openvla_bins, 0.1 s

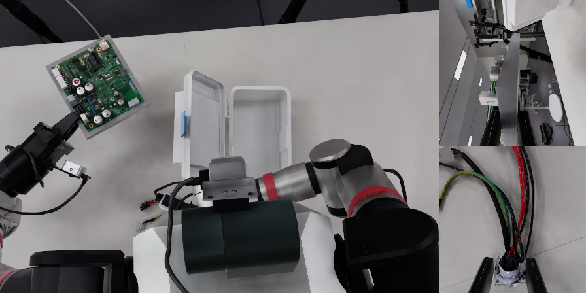R -57 195 1168, -19 28 94, 44 -83 34, 34. L -320 -60 1021, 70 -70 12, -1 16 99, 16. Camera 1212, 0 -15 -99

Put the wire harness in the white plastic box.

131 122 109 128 127 128 0 128 128 128 128 128 128 0
